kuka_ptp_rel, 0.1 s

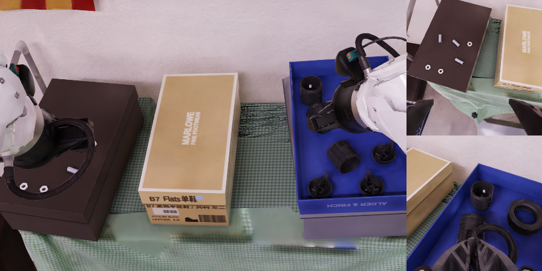R joints 25 -71 -37 -66 128 35 -4, 649 -22 178, 56 36 -75, 51 -86 -3, 2. L joints -80 -54 81 -92 -170 53 31, 477 354 300, 43 7 -90, 17 -99 0, 88. Camera -2 3 957, 61 18 -78, 11 -98 -14

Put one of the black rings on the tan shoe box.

R: PTP_REL {A1 -0.01, A2 -0.62, A3 0.33, A4 0.15, A5 0.26, A6 0.05, A7 -0.24}
R: GRIP(0.0)
